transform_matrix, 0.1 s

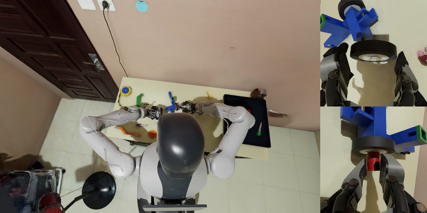R 457 -107 44, 24 83 -50, 74 18 65, 20. L 390 64 78, 21 -79 -58, -84 16 -52, 69. Camera 26 56 1227, 34 1 -94, -1 -100 -1
right matrix: -0.632 0.738 0.238 0.457 0.525 0.181 0.832 -0.107 0.570 0.650 -0.502 0.044; gripper: 0.020
left matrix: -0.507 -0.836 0.208 0.390 -0.594 0.164 -0.787 0.064 0.624 -0.523 -0.580 0.078; gripper: 0.069

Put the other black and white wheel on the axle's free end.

right matrix: -0.631 0.738 0.239 0.457 0.526 0.181 0.831 -0.107 0.570 0.650 -0.502 0.044; gripper: 0.000
left matrix: -0.369 -0.895 0.250 0.400 -0.596 0.022 -0.803 0.074 0.713 -0.445 -0.542 0.068; gripper: 0.028
